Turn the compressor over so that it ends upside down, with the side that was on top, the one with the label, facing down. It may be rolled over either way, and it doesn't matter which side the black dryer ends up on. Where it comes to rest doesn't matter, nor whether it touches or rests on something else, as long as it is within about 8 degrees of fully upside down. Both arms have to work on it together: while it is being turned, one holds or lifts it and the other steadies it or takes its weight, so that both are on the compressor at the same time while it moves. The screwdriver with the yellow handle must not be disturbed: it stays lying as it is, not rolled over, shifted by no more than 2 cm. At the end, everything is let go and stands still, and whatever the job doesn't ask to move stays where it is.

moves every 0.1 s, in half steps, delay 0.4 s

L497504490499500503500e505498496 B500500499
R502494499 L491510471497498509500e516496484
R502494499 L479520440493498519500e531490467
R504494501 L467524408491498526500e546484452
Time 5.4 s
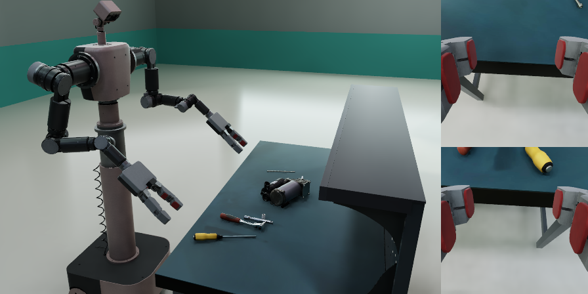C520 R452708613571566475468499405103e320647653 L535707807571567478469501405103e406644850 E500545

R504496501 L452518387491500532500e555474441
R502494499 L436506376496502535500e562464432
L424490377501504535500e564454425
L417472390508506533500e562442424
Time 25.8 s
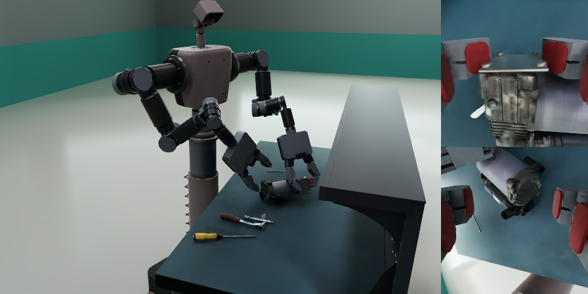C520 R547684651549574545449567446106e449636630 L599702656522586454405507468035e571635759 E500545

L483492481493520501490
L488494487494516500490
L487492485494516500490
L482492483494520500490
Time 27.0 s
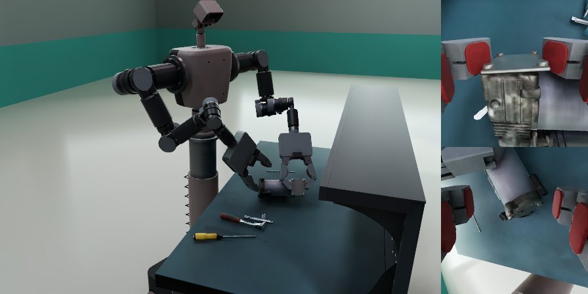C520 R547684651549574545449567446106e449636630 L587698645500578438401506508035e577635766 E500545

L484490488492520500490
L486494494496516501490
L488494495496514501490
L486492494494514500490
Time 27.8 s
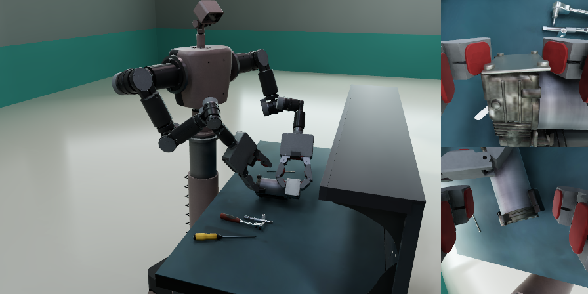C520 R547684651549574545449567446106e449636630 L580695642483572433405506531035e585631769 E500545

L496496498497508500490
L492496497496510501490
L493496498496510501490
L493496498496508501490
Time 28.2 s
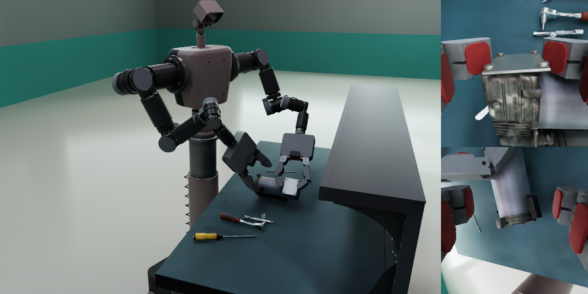C520 R547684651549574545449567446106e449636630 L578694641476570433408506539035e588629768 E500545

L496494498496508501490
L494496500497508500490
L496498498497506500490
L496498498497506500490
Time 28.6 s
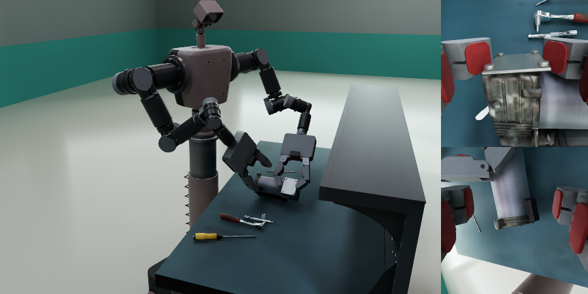C520 R547684651549574545449567446106e449636630 L576693640471568433411506545035e589627768 E500545

L496496498499506501490
L496496498499506501490
L496496498497506500490
L497496500497506500490
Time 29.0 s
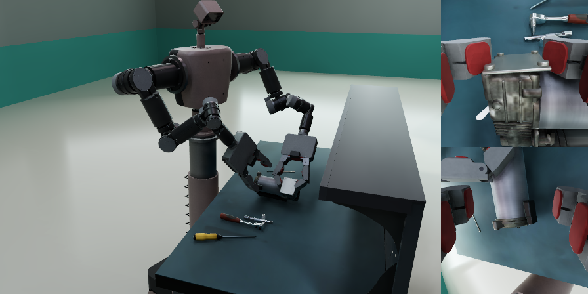C520 R547684651549574545449567446106e449636630 L575693640467567433413506549035e590626767 E500545

L497498500497506500490
L496496498496506501490
L494496500496506501490
L494496500497506500490
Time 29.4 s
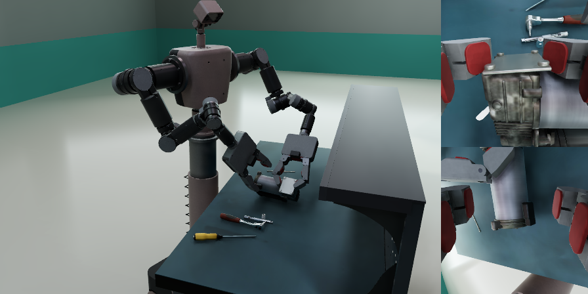C520 R547684651549574545449567446106e449636630 L574692640464565434415506552035e591624766 E500545

L496496498497506500490
L497498500
hold
hold
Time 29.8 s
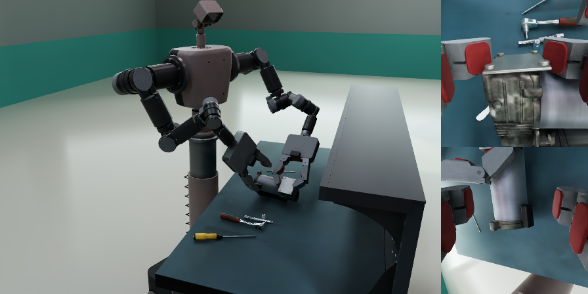C520 R547684651549574545449567446106e449636630 L573692640460564434417506555035e592623765 E500545

hold
hold
R504506510500496500488
R507512520500492500488
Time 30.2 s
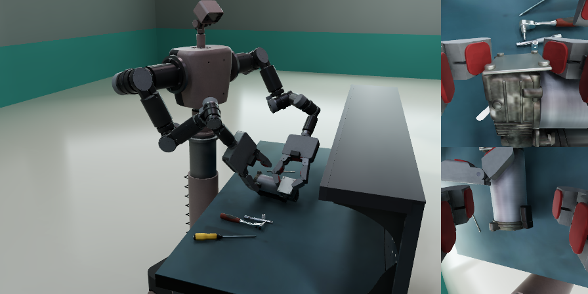C520 R547684651549574545449567446106e449636630 L572692640459563434418506557035e592623765 E500545

R507516523500490500500
R507514523499490499500e500496482
R507514523497492500500e498496480
R505516520499492501500
R505514520500492500500
R508516517
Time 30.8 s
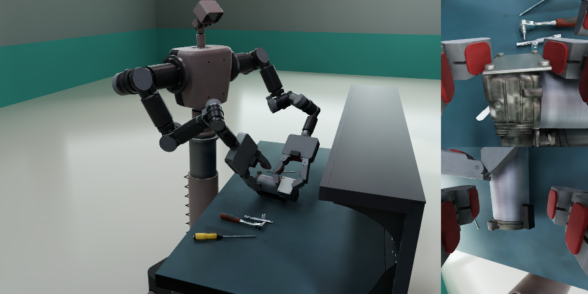C520 R549686656547574549454567442094e450635629 L572692640459563434418506557035e592623765 E500545

R511520515
R511520515e500498494
R512522516e499498490
R509524513
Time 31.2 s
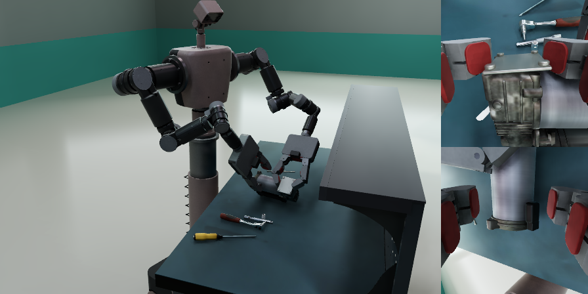C520 R550690660545574550456567440094e450634627 L572692640459563434418506557035e592623765 E500545

R512522513
R513520515
R509518513
R509518513500498500492
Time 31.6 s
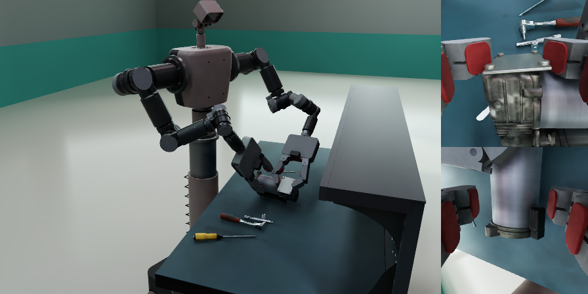C520 R553694662545574550456567440094e451634627 L572692640459563434418506557035e592623765 E500545

R511520515500498500492e505494490
R513520515e503496489
R511522512
R511522515
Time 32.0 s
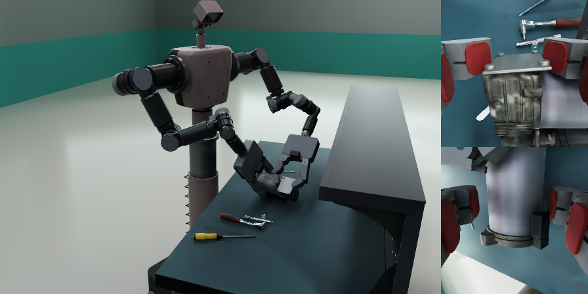C520 R555699665544574550456567440083e452634628 L572692640459563434418506557035e592623765 E500545

R511520515
R512520513
R509514510
R508514512499500501487e503494489
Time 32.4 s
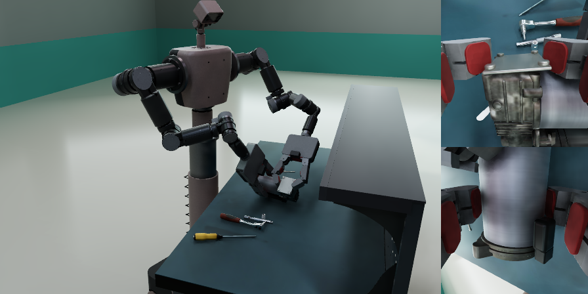C520 R557703669544574551456567440086e453633628 L572692640459563434418507557035e592623765 E500545

R509516510500500500487e504494486
R505518509500500500495
R507512507500500500484
R503512506499500501494
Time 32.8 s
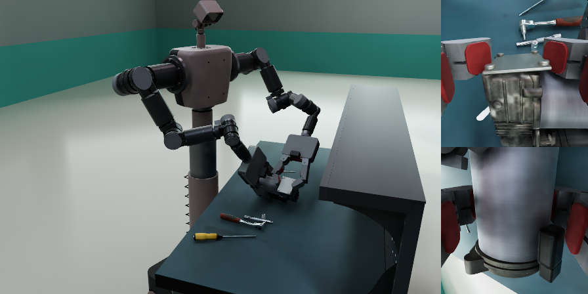C520 R560707671544575550456566440066e454633629 L572692640459563434418507557035e592623765 E500545

R504506504500500500487
R500508506501500501483e502494485
R506502503500502500493e502494482
R500500500500500500492 B500500500
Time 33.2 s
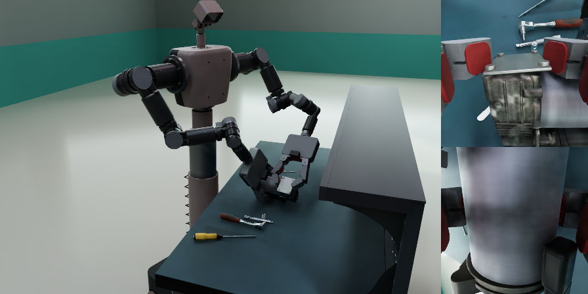C520 R561710672544575550456566439050e455632628 L572691640459563434418507557035e592623764 E500545

R500500500500500500511
R500506497
R499504499500500500508
hold
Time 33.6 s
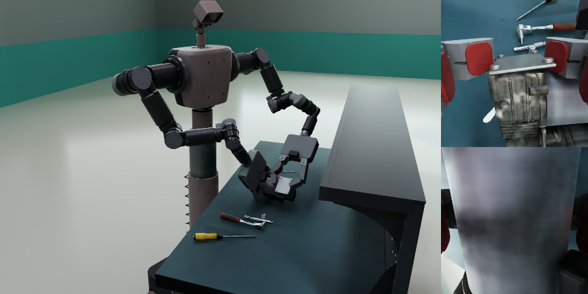C520 R559712672543575549455566439024e454632629 L570691639458562434419506558034e592623763 E500545

R497502500501502501506
hold
R500500500501502501505
hold
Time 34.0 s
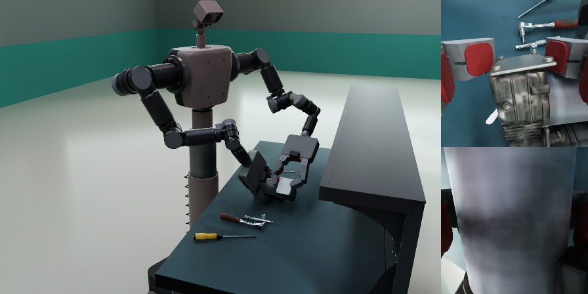C520 R559712672543575549457565438023e454632629 L571691639458563434419507558034e592623763 E500545

R500500500501502501505
hold
R508492506 L503498503
R516484512 L507498505
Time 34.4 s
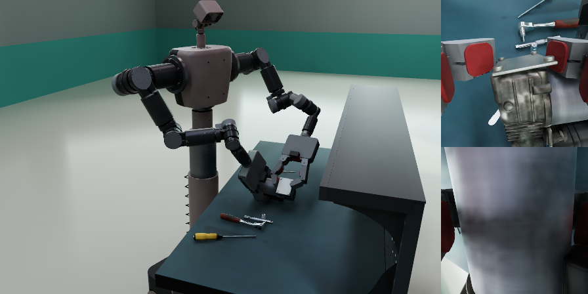C520 R558713671543576549457565437020e454632629 L571691639458563434419507558033e592623763 E500545

R514488515 L507498505500498503490
R510492507501500499486 L504500502500498503514
R504498504503500500489e499494482
R501496501500500500486e498494477 L503500500501498501528
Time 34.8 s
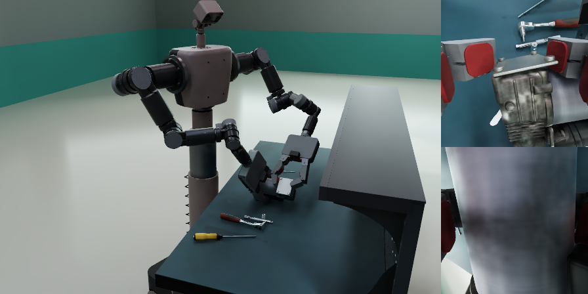C520 R559712672543576549456565438022e455632629 L571691639458563434419508559033e593623764 E500545

R501494499500502500486 L504500502501498501521
R500494500499498499486 L507492507500500500525
R503490503 L511484515500500500532 B500500507
R501492501 L510490510501498501508 B500500509
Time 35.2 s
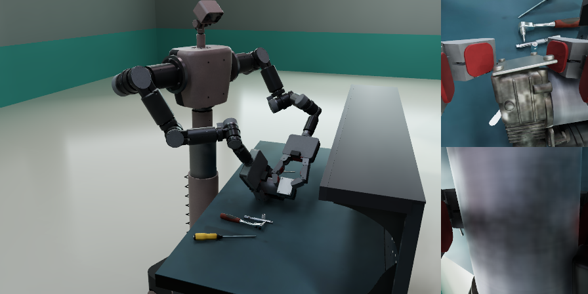C520 R560712672543576549453565440020e455630628 L571691639457562434419506558051e593623764 E500545

R504492502 L507490510 B500500508
R504492502e499494484 L508482514500500500507
R503492500e499494482 L509478516
R501492499 L511480515
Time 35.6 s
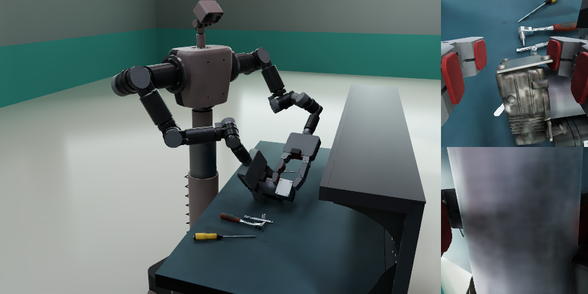C520 R559711671543576548452565441020e454630627 L572688640457561434419506559070e595623765 E500545

R503490503 L509480516
R504490502 L509478516
R503492500 L511478517
R501494501 L508486512
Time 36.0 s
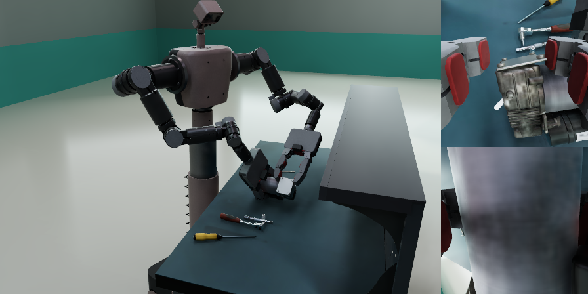C520 R559710672542576549453565440020e455630625 L574683643457561433419507558078e596622768 E500545

R491490502503498494490 L505490514497500500500
R481486504506498492490 L502490520492502500500
R476486503506498492490 L500492524492504500500
R479488503505498493490 L501494521493502501500
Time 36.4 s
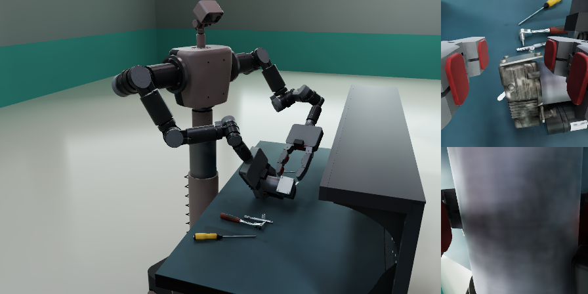C520 R560709672542576549453565440020e454630624 L577680646458562433419508558075e598622772 E500545

R480488505507500496490 L501492518492502500500
R479486503510504496490 L499492523492504500500
R479484503512504495490 L499492523489504500500
R481486503510502496490 L501494518492502500500
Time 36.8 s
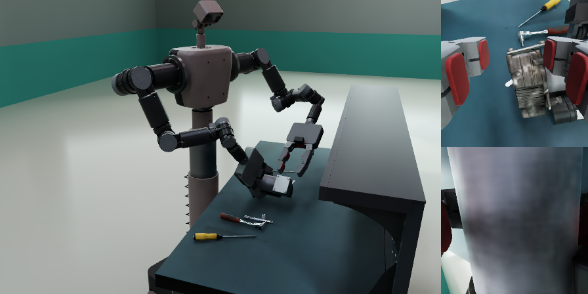C520 R555707673545572552455569443020e447634623 L577677650457558431421512560077e598623777 E500545

R483486502511504498490 L498494521493504501500
R481482504514506498490 L496492522489506500500
R479482503517508498490 L498492524489504500500
R486488502511506498490 L498496518493502501500
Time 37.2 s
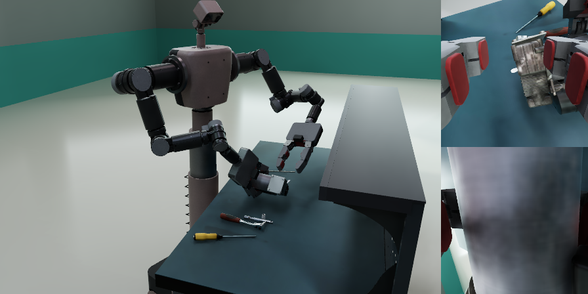C520 R550705674548567557454574451020e440638622 L577675654455553428423518561075e597626783 E500545

R489486502511504498490 L496496517492502500526
R486478502516506499490 L495492524487504498524
R484478501518508499490 L493494528486506499508
R489478502520508498490 L493494525487506501500
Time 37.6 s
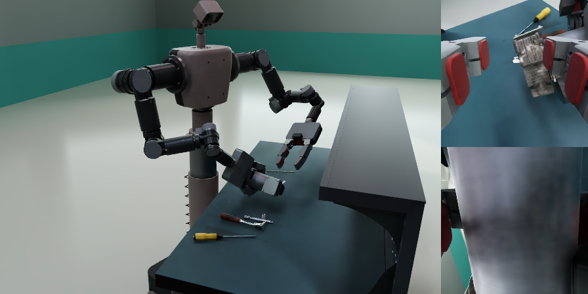C520 R546702674552561560451579463020e433641623 L576673658453547425425523562077e595627788 E500545

R493476501520508498490 L493494525487504501500
R494476500518506499490 L493494525486504499500
R497476500518506499490 L491494525486506499500
R500476500518506499490 L491494525487506501500
